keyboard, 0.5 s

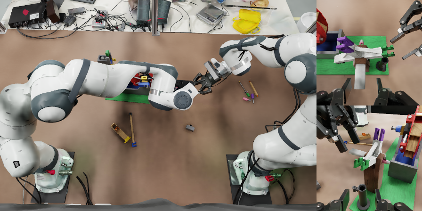R 226 976 586, -77 54 -34, -39 2 92, 46. L 129 938 505, 7 87 48, 100 -3 -9, 48. Camera 1092, 2 90 45, 100 -2 0

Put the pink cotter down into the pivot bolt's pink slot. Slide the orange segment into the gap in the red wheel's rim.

R> d15 w2 k8 e6 l9 x1 L> a45 r30 w16 k1 e8 j7 x1
